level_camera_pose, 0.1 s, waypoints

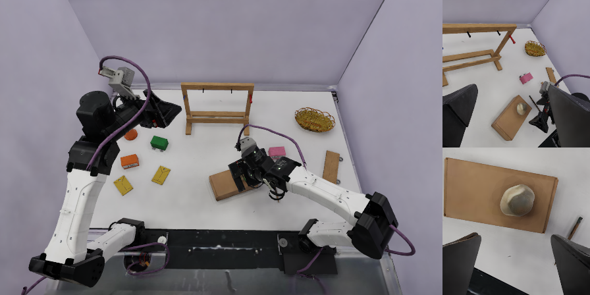R 105 844 359, -27 83 48, 88 1 48, 86. L -151 550 446, 60 15 79, 74 -48 -47, 91. Camera 974, 1 87 50, 100 -1 0
R526711340473583548588501548086 L462637361560515579574452453091

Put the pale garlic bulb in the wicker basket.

R526711341473582551588500547086
